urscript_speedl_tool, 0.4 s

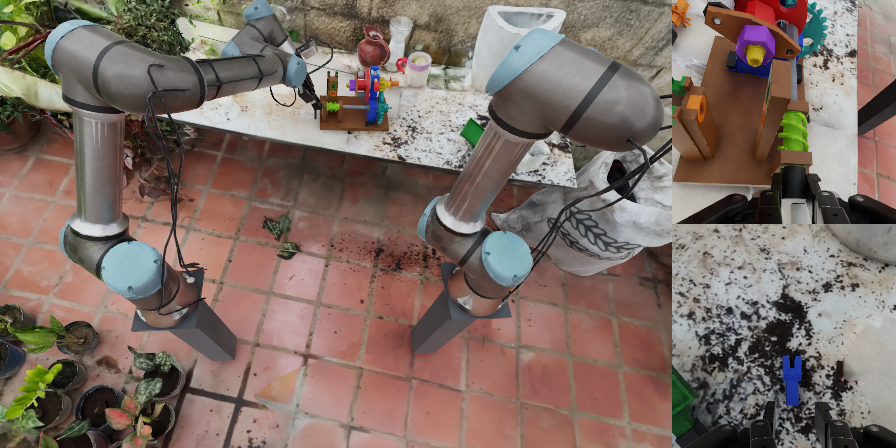R 580 877 855, -10 97 24, 92 1 38, 35. L -46 852 927, 48 86 -16, 3 -20 -98, 23. Camera 944, 2 87 50, 100 -2 0

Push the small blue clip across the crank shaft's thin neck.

speedl(in_tool([0.000, 0.000, 0.073, 0.00, 0.00, 0.00]), a=5) # right
rq_move(153) # right
speedl(in_tool([0.000, 0.000, 0.000, 0.00, 0.00, 0.00]), a=5) # left
rq_move(255) # left
